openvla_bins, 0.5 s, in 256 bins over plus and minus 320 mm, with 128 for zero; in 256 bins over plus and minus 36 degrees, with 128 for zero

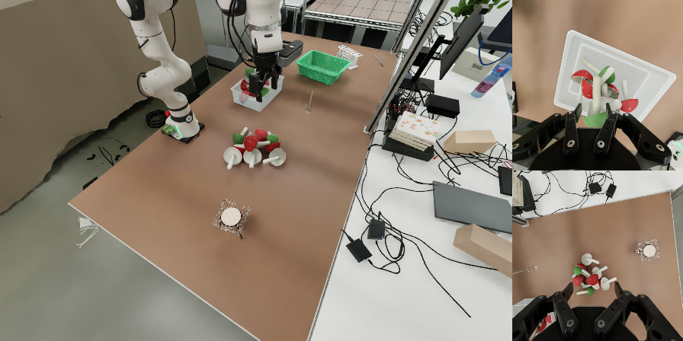R 38 -264 713, 8 60 80, -61 66 -44, 88. L 19 -688 1357, -12 53 84, -19 82 -54, 56. Camera 874, -2 -59 -80

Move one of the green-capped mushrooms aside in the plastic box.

128 128 128 128 128 128 255 126 137 142 128 128 128 162
